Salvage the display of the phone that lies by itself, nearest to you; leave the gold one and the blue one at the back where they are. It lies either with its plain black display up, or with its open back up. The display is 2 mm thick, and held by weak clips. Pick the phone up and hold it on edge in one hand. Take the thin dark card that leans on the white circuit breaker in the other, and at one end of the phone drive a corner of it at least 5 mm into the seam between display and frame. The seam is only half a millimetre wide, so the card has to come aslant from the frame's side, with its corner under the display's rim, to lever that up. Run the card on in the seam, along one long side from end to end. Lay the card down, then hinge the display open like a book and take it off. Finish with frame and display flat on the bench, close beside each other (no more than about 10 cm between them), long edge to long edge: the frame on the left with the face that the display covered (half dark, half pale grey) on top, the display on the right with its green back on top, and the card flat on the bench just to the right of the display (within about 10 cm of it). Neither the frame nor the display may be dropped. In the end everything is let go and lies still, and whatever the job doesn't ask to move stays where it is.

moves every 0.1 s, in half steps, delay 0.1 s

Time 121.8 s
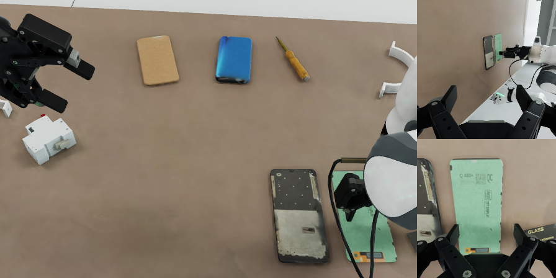C552 R571680350500600499600500500088e597543260 L460628368580559489558419492087e404542264

R603364476
R602366470
R598368466
R594370464
R590372467502496504500
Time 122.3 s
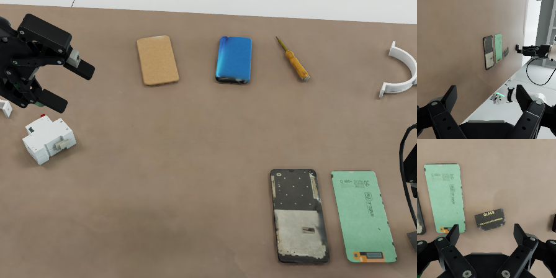C552 R592660348503600499600497499088e595541243 L460628368580559489558419492087e404542264

R586370469502496506500e499510408
R583372473502496506500e501510422
R583372475502494506500
R567388478500494504500
R553402479500492504500
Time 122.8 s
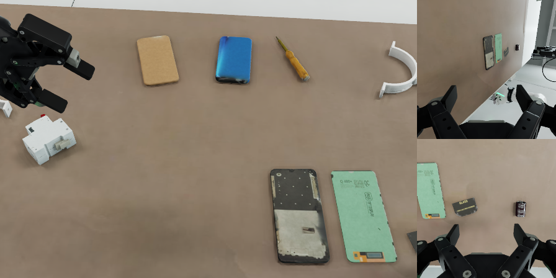C552 R611642345502600499600498498088e595542232 L460628368580559489558419492087e404542264

R527430482500492504500
R507450486500492504500
R495464486500492504500
R491468485500492502500
R491468486500492502500
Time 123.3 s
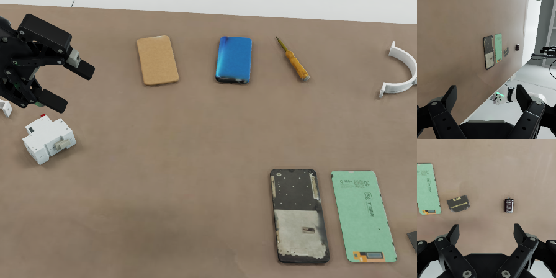C552 R617635344502600499600498497088e595542230 L460628368580559489558419492087e404542264

R491468486502492502500
R489468487502492504500
R489468487502492504500
R489468487502492504500
R489468487502492504500
R489468487502492504500
R489470487502494504500
R489478491
R490488495
R488498497
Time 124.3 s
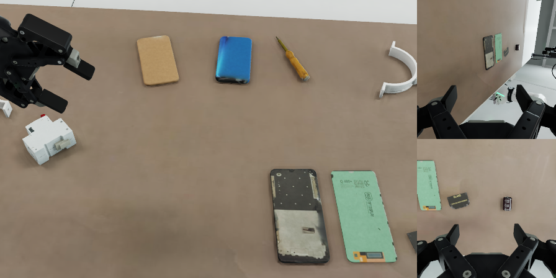C552 R618631343502600500600498501088e595543227 L460628368580559489558419492087e404542264

R488502499
R488504499
R488504501
R488504501
R488504501
R488504501
R488504501
R488504501
R490504501
R494504500
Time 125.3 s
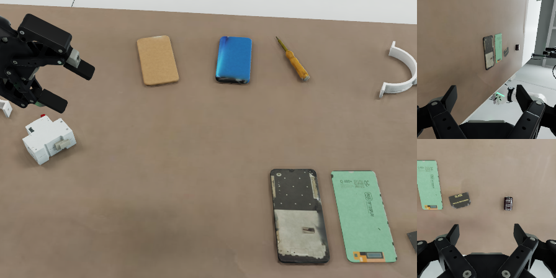C552 R617631343501600500600499501088e595543226 L460628368580559489558419492087e404542264

R498504500
R500504500
R500504500
hold
hold
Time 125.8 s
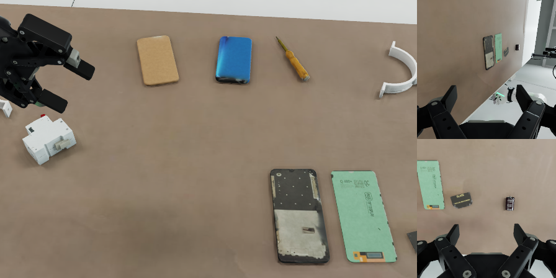C552 R616631343500600500600500501088e595543226 L460628368580559489558419492087e404542264

hold
hold
hold
hold
hold
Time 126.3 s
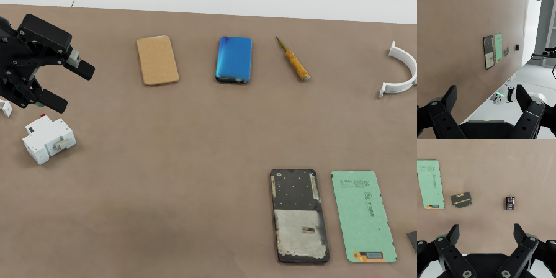C552 R616631342500600500600500501088e595543226 L460628368580559489558419492087e404542264

hold
hold
hold
hold
hold
